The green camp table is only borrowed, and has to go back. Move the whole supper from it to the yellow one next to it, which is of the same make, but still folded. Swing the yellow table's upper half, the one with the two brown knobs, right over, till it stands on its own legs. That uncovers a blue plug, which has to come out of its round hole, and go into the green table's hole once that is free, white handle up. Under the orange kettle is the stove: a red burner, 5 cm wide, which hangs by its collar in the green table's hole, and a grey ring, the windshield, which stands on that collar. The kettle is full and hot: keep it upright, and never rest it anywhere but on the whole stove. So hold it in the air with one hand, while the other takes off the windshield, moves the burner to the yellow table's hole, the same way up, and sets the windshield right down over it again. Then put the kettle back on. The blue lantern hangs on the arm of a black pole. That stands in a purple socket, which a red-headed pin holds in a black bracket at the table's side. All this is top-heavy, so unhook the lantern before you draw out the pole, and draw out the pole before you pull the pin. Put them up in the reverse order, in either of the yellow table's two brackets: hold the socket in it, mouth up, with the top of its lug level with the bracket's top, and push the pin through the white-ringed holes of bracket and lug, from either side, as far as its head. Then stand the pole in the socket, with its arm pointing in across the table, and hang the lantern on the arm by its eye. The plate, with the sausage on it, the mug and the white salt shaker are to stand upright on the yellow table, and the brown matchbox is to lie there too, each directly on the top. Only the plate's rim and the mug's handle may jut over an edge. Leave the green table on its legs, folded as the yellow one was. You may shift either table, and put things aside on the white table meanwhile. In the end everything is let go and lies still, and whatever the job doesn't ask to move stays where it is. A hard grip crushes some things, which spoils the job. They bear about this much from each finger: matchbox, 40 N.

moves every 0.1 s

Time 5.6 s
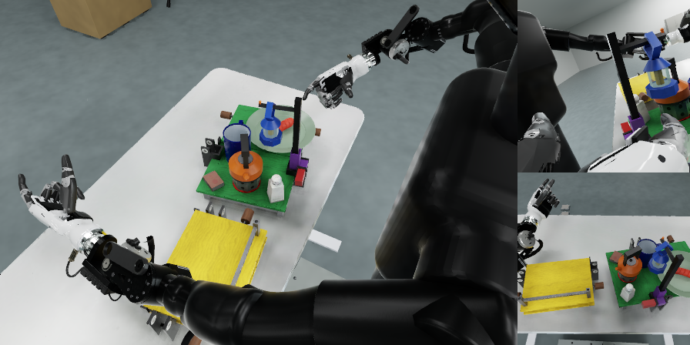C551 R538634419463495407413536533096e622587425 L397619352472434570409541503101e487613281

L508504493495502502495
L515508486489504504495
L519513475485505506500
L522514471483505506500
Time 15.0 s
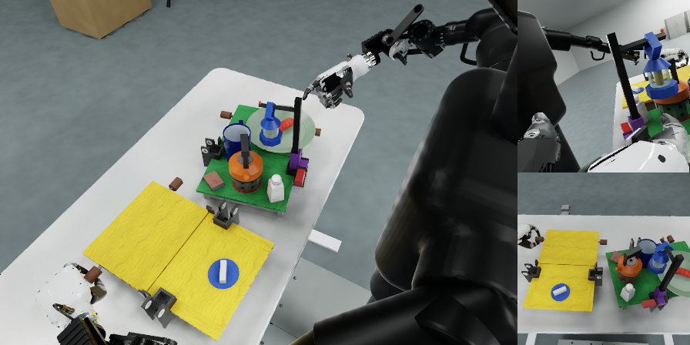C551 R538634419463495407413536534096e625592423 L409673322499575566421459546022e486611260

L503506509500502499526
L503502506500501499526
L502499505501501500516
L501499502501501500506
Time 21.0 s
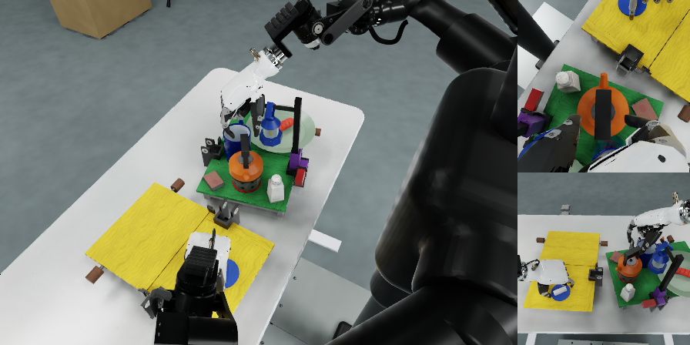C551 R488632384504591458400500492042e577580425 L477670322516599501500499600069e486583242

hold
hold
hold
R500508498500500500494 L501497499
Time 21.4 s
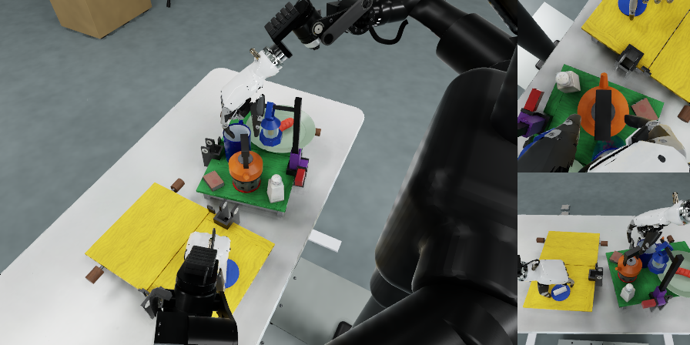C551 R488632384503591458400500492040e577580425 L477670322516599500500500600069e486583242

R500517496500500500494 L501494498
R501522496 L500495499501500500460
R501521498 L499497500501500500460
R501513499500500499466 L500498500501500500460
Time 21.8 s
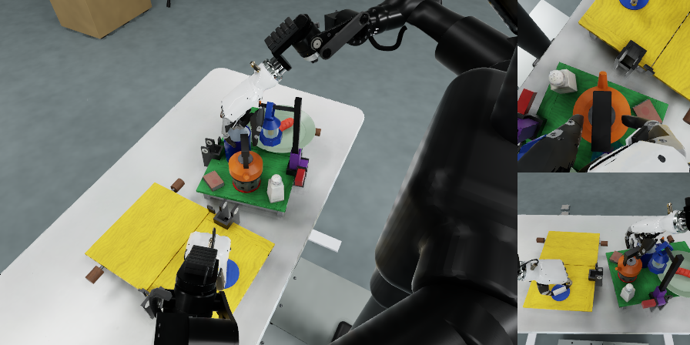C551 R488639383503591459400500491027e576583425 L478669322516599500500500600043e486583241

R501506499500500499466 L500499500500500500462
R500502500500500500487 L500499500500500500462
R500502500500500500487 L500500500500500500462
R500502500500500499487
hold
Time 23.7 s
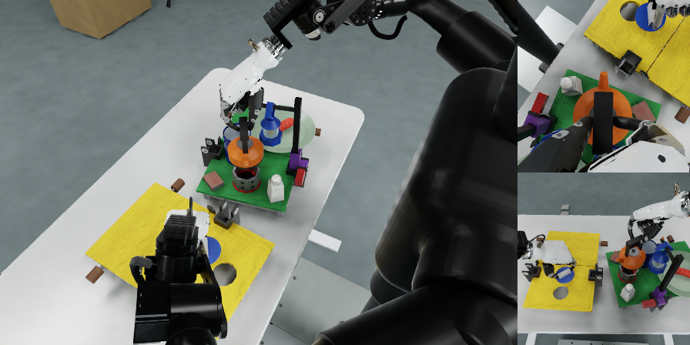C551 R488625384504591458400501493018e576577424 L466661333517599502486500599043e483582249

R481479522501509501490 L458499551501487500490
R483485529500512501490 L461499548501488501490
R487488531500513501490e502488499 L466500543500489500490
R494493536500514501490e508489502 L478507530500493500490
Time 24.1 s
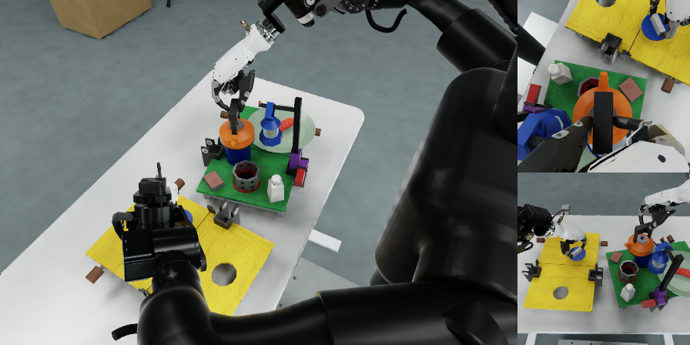C551 R483622396498591458401502510018e575574423 L450661350516599505468500595043e479587266

R498490538501513502490 L489513519501496501490
R502494538500512501490 L497515508
R504497539500511501490 L500512502
R504498539500512501490 L500507500499500500523
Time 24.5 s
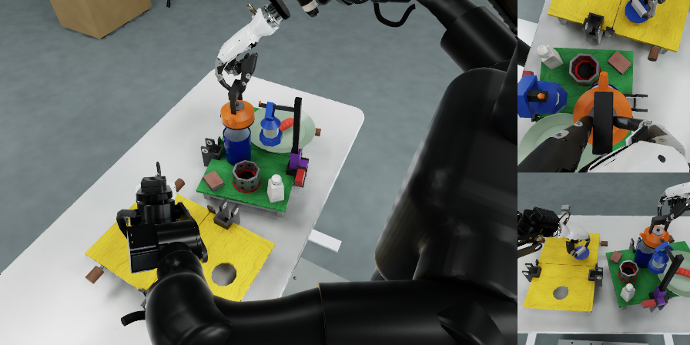C551 R483620410490591460403501526018e579573425 L449666354516599507466499594043e479590271

R503498539500514501490 L500503500499500500523
R501497531500513500490 L500501500500500500518
R499497523500511500490 L500501500500500500505
R498497511500506501490
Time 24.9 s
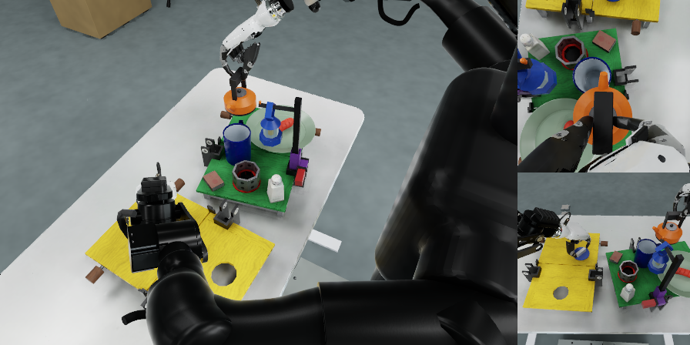C551 R484620422484591462409501541018e581573425 L449666354516599506466499594054e479590272

R498497504
R499498501
R499498501
R499498501e501495499
R499498501e501495499
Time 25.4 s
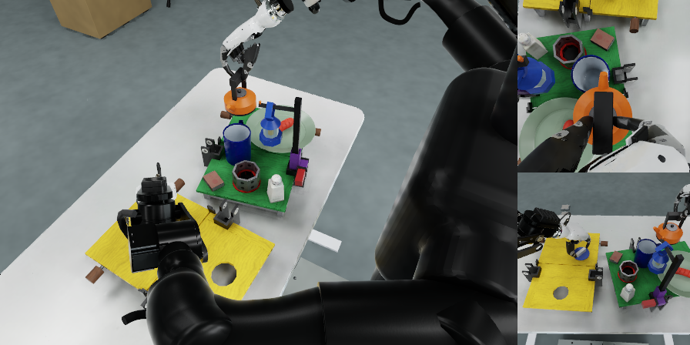C551 R484621422484591462409501542018e581572425 L449666354516599506466499594054e479590272

R498494500
R499498500
R501501501
hold
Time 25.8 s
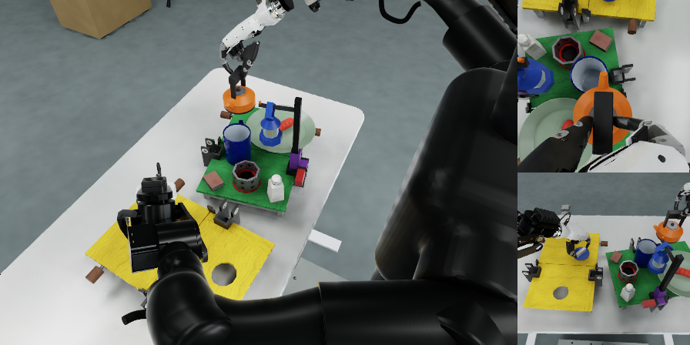C551 R484620422483591462409500543018e582572425 L449666354516599506466499594054e479590272

hold
hold
hold
hold
L500488500
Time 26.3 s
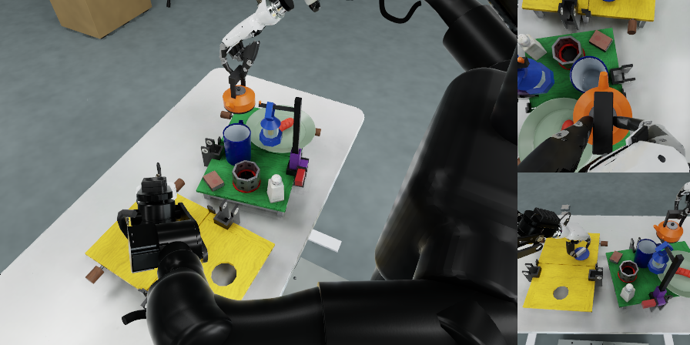C551 R484620422483591462409500543018e582571425 L449666354516599506466500594054e479590272

L500476500
L511473511502499496500
L524477520505497492500
L525488520504498492500
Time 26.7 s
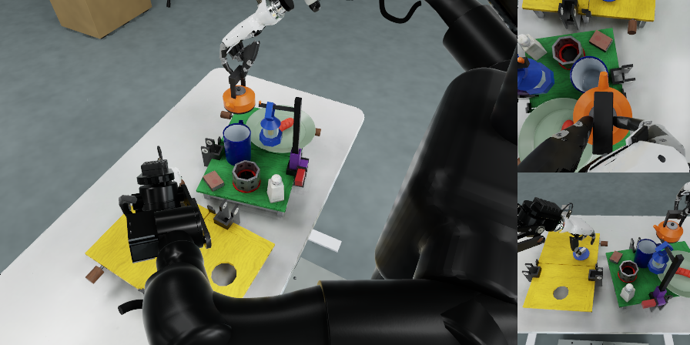C551 R484620422483591462409500542018e582571425 L455658358524597510463499593054e479587271

L519495514503499494500
L509498508502499497524
L504500503500500499524
L512499509502499496512
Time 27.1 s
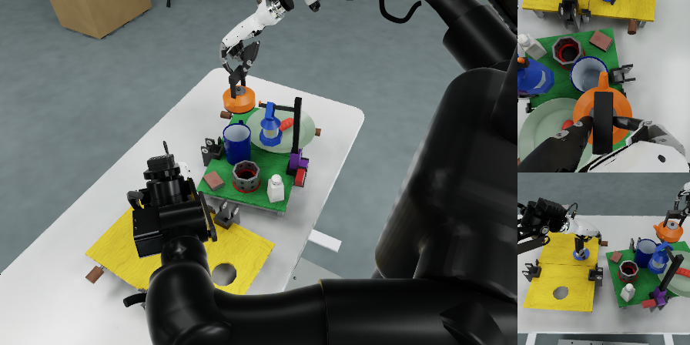C551 R484620422483591462409500542018e582571425 L459657362528595513462499592075e479588273

Re500494499 L522497517504498493500
Re500494499 L539497528506497487500
R499496500 L551496537507496483500
L553497537507496483500
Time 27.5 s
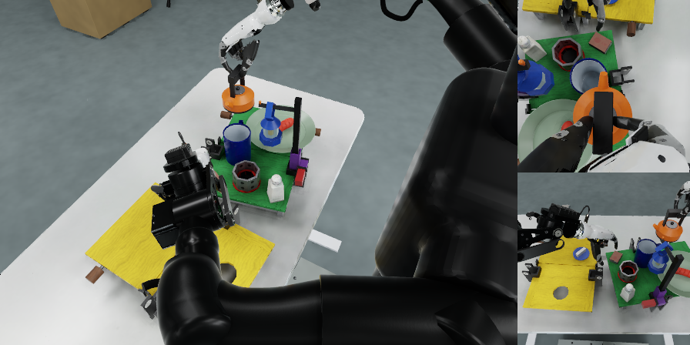C551 R483619422482591462409500542018e582570425 L475655374545586523456499590075e480593277

R501503501 L549497535507496485500
R501502501 L535499524505497489500
L524499516503499493500
L510499507502499497500
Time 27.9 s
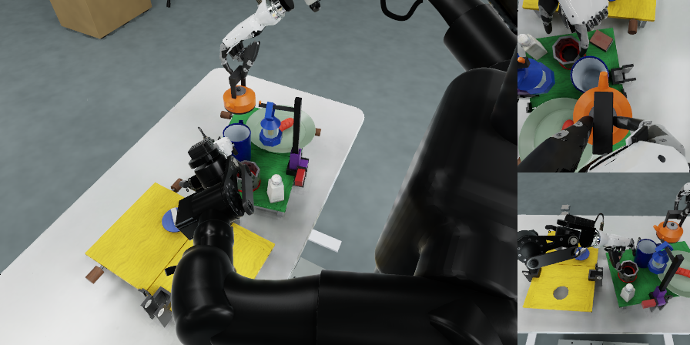C551 R484620422483591462409501542018e582570425 L488654383556577531452500588075e481598281

L504499503
hold
hold
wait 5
L500509500
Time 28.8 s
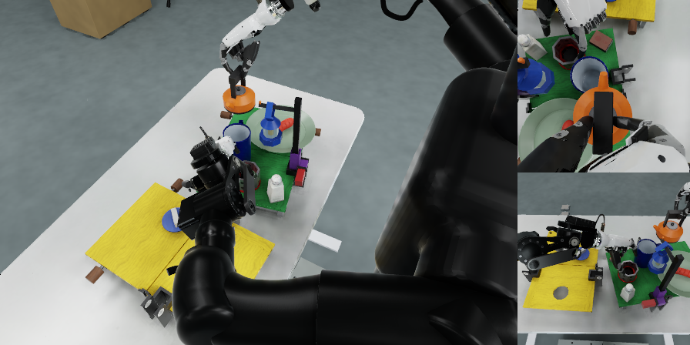C551 R484619422483591462409500542018e582570425 L488655383556577532452499588075e482599282

L499519500
L501523499
L502521499
L502512500499501499460
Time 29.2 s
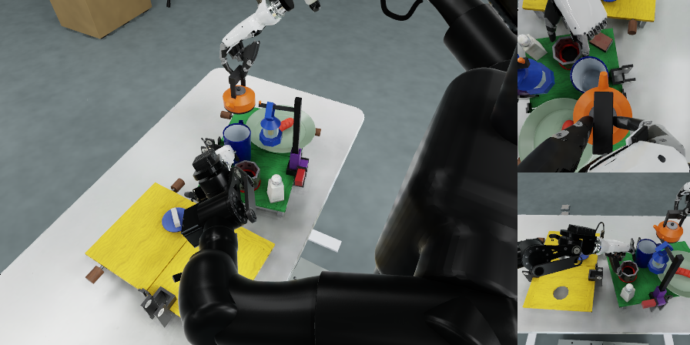C551 R484619422483591462409500542018e582570425 L488662383556577532452499588069e483602282

L501505499499501499460
L500501500500501500460
L500501500500500500460
L500501499500500500460
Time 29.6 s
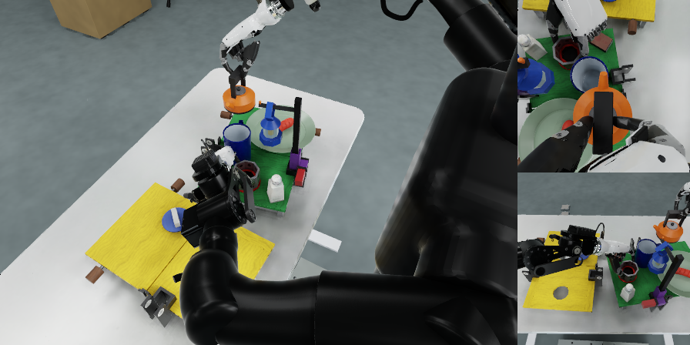C551 R484619422483591462409500542018e582570425 L488662383556577531452499588064e483602283

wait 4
L501493500
L501484500
L498475500
L498471500
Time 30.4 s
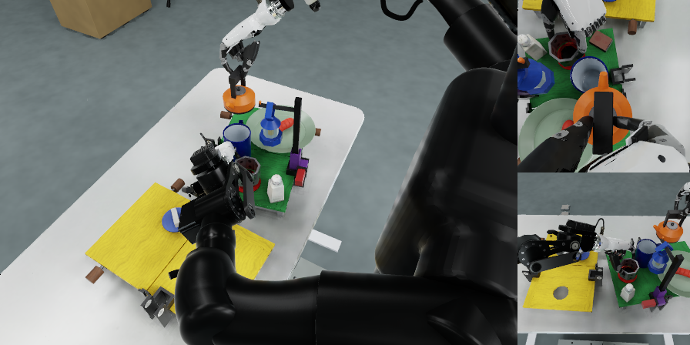C551 R484619422483591462409500542018e582570425 L489657382557577530452500588064e482599281

L489474488500498501490
L479477477501497501490
L466484463501494501490
L460488456501493501490
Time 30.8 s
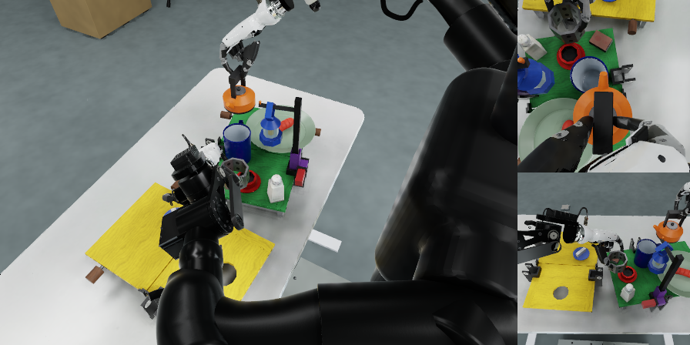C551 R484619422483591462409500542018e582570425 L480650371555577533448500586064e480594270

L457494451500492500490
L457497450500492500490
L459501449500492500490
L460504448500492500490
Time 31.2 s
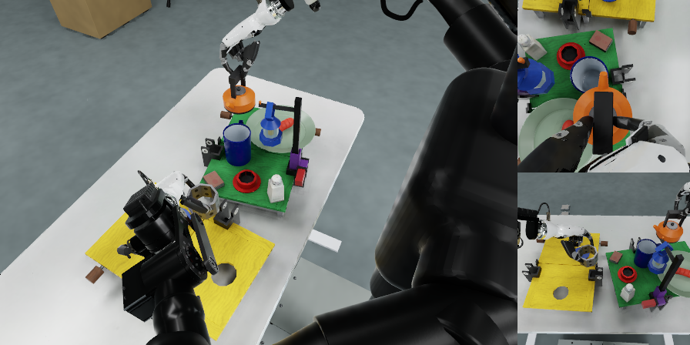C551 R484619422483591462409500542018e582570425 L464649351552576538440500580064e481590255

L460509449499491501490
L460511450500491501490
L466515458500493500490
L468518466500494500490
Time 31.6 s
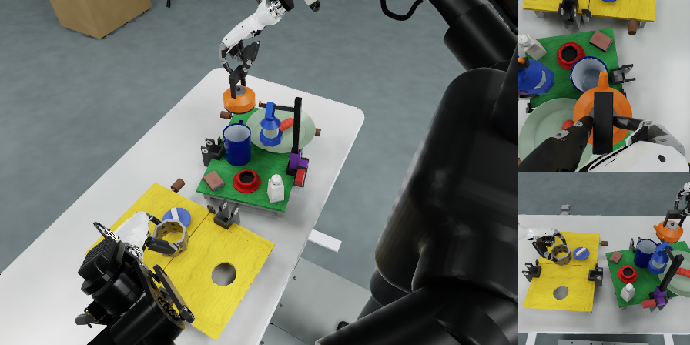C551 R484619422483591462409500542018e582570425 L450655333547577543433500574064e484590246

L482520482500497500490
L492521493
Re500495499 L500516501
Re500494499 L500511501
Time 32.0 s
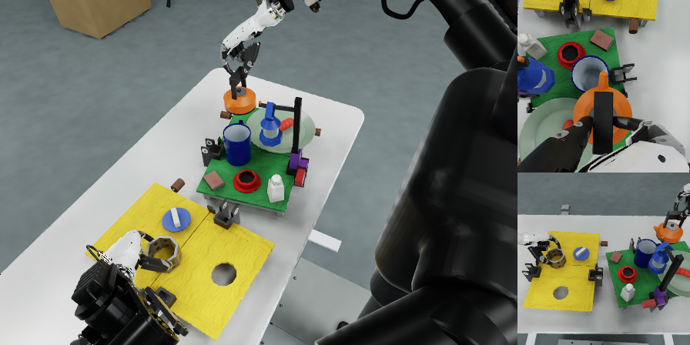C551 R484620422483591462409501542018e582569425 L446662330546577544431500573064e484593247

R499497500 L500504502501500500525
L499500502500500500525
L499499502500499501519
L499499501501499501505
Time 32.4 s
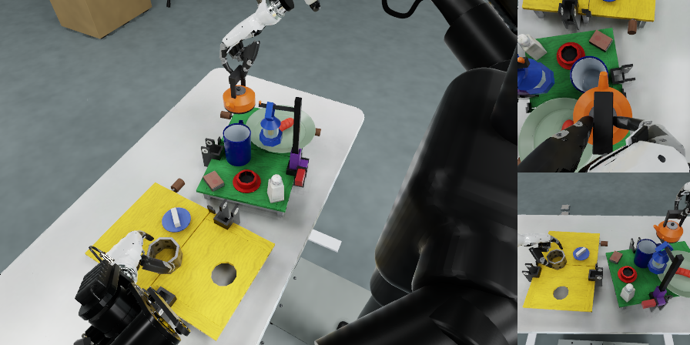C551 R484620422483591462409500542018e582569425 L447663330546577544431500572077e484593247

L499498501
L498498500
L499498501
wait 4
L500488500
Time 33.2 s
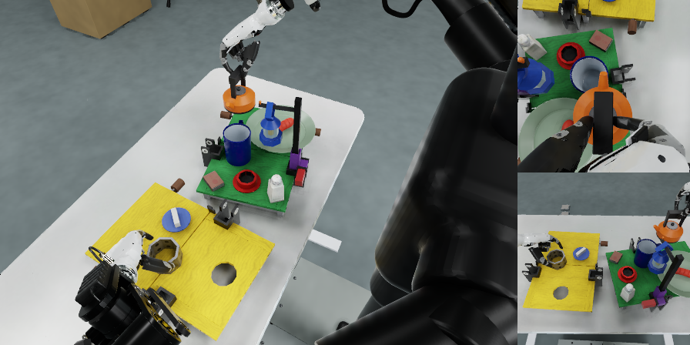C551 R484620422483591462409500542018e582568425 L447662330546577544431500572077e484593247

L500476500
L511478514499502501500
L522485528498503502500
L526493530499504501500
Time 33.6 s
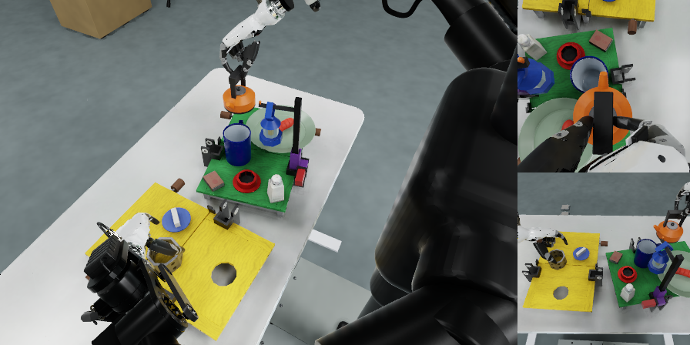C551 R484620422483591462409500542018e582568425 L452655337545578542432500573077e484590247

L522498525500504501500
L513501515499502501489
L508500509500501500489
L513500517500502501500
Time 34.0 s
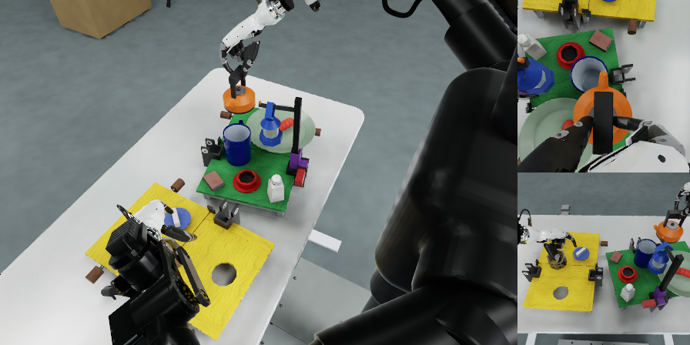C551 R484620422483591462409500542018e582568425 L457655343545580541434499575072e483591250

L522501528499503502500
L536500544499505502500
L542500553498506503500
L547502558498506503500
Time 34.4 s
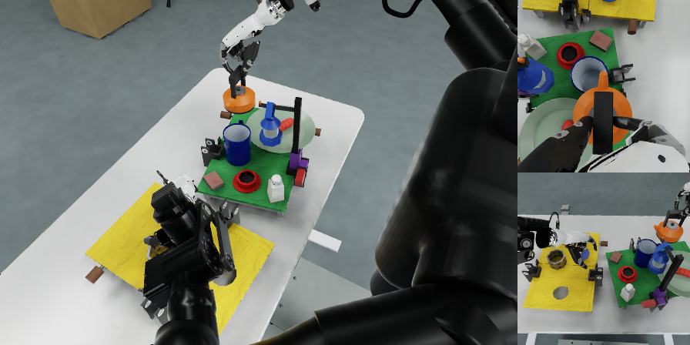C551 R484620422483591462409500542018e582568425 L469656360543583536437499578072e481593261

L547505558498505502500
L545510553498505501500
L541513548498505502500
L530511533498504501500
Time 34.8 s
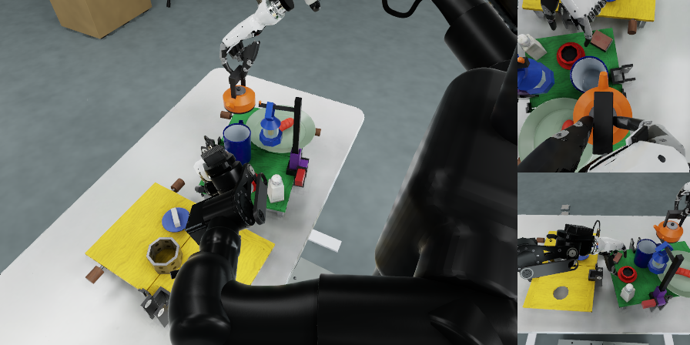C551 R484620422483591462409500542018e582568425 L485660379543585531442500581072e481598280

L521508522499503501500
L508506510
L504503503
hold
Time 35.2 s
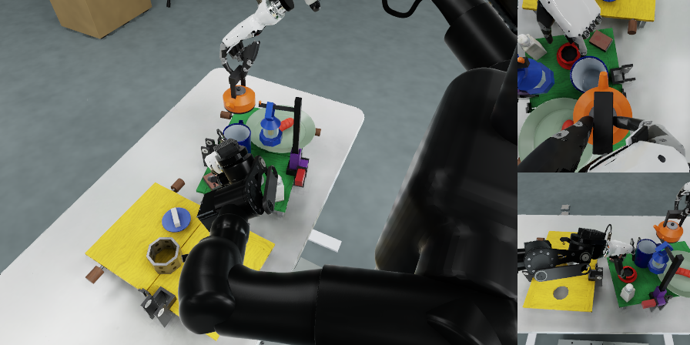C551 R484620422483591462409500542018e582568425 L489661383543585530443500582072e483600285

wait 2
L500509499499495501500
L499516500498489502500
L505520499498493501500
L506520500
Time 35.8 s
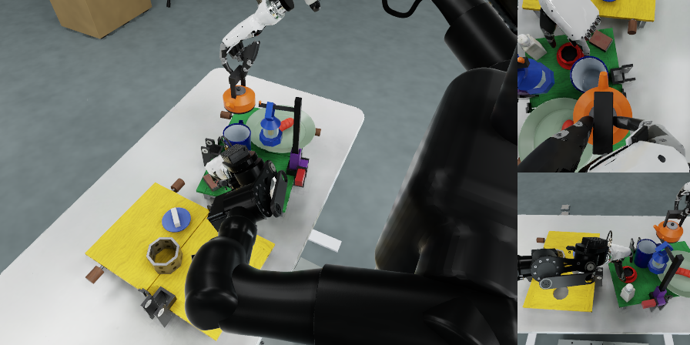C551 R484620422483591462409500542018e582568425 L488667383537587533435499576072e484602287

L503513499499500500460e501500504
L502505500499500500460e500496503
L501499501500501500460
L501499501500500500460
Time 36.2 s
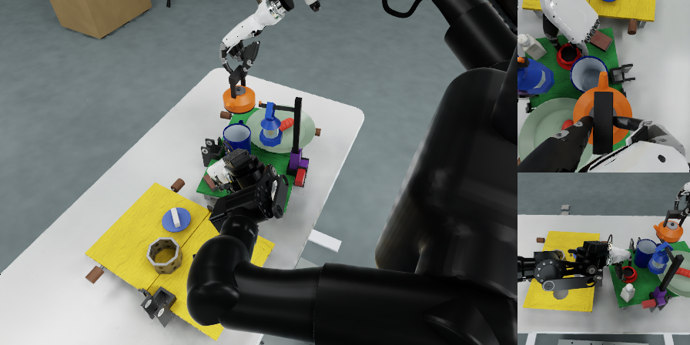C551 R484620422483591462409500542018e582568425 L489669383537587532435500576051e484602288

L501500500500500500460
hold
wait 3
L500491500
L500482500
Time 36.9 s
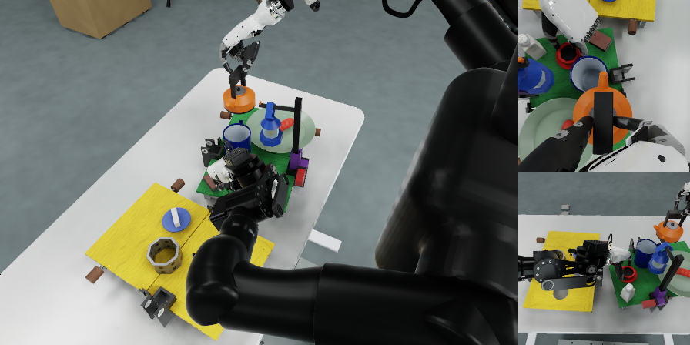C551 R484620422483591462409500542018e582568425 L489667383537587532435500576051e484601288

L500473501
L500470501
L498470490501500499490e492471488
L495472478502501498490e490468477
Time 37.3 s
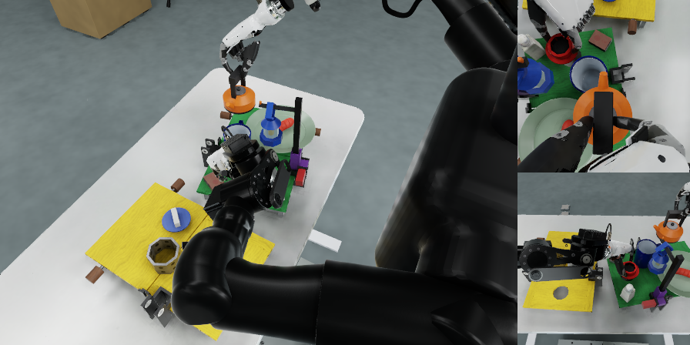C551 R484620422483591462409500542018e582568425 L490656380540586532435501576051e482593283

L488474459503501498490
L486476444504500497490
L483486435503498496490
L481493433503497495490e510480430
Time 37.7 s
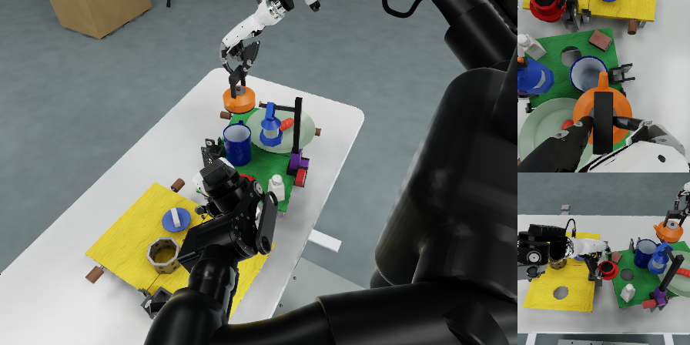C551 R484620422483591462409500542018e582568425 L486648358545582536437501578051e481585260

L481501432503497495490e518482434
L481505432503498496490
L484512438502498496490
L487516443501497496490
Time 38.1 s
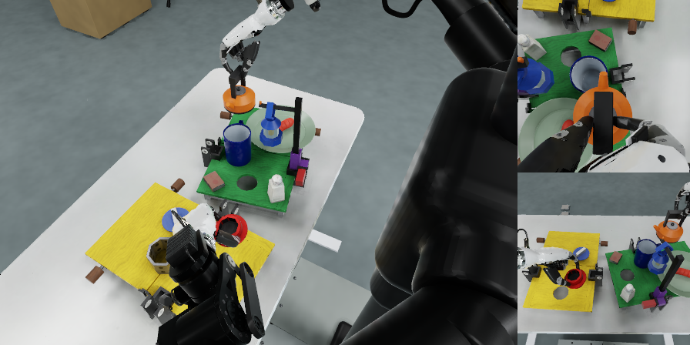C551 R484620422483591462409500542018e582568425 L481651333550577540437501578051e488580238

L490519455501498496490
L491521465500498497490
L495521481
L497521493
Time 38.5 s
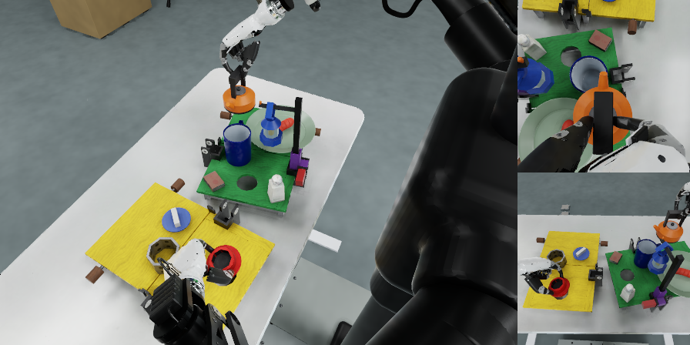C551 R484620422483591462409500542018e582568425 L478659322552575541435502576051e492580232

L500512499
L501504499
hold
hold
L500503500
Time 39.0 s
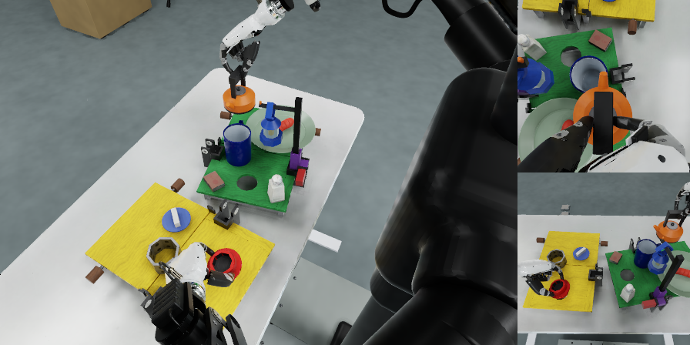C551 R484620422483591462409500542018e582568425 L478661322552575541435503576051e492581233

L500506499
L500506499
L498505499
L496504499
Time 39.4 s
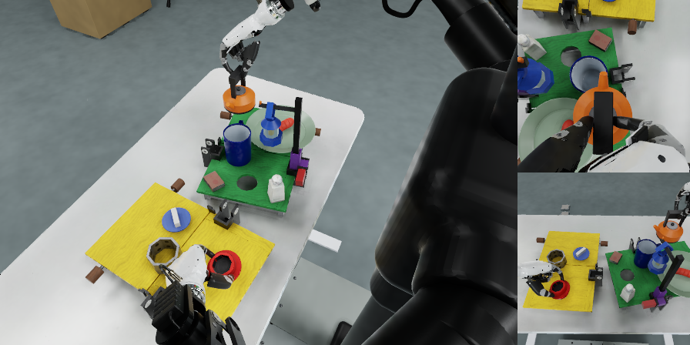C551 R484620422483591462409500542018e582568425 L478663322552575541436503576051e491582233

L495503497500500500490
L495502497500501501490
L497503498499504504490
L500504500497507505490
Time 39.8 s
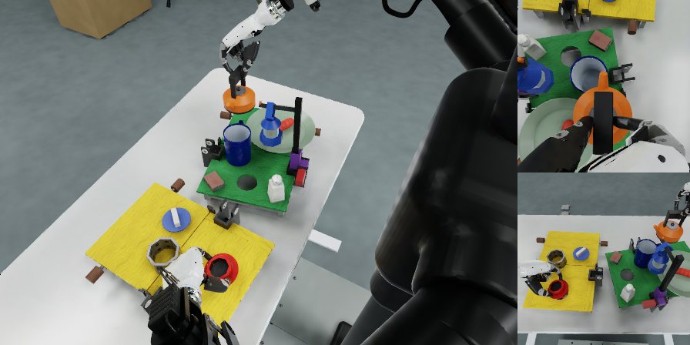C551 R484620422483591462409500542018e582568425 L476664321551577538439501579051e491583234

L501503502497508506490
L501502503497509507490
L502502502496509506490
L502502502496509506490
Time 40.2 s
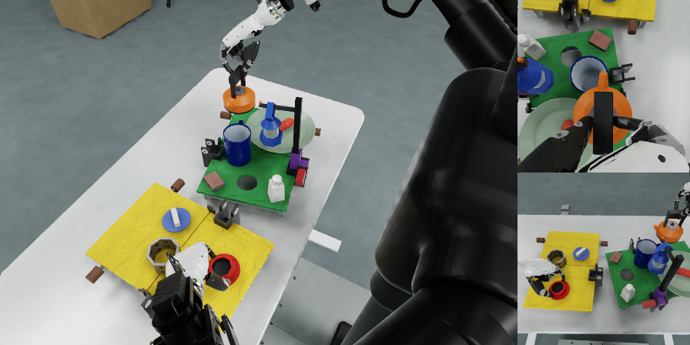C551 R484620422483591462409500542018e582568425 L477665321548583528450500586051e489583236

L501503502497507506490
L502503502498506505490
L501504501499504503490
L501505501
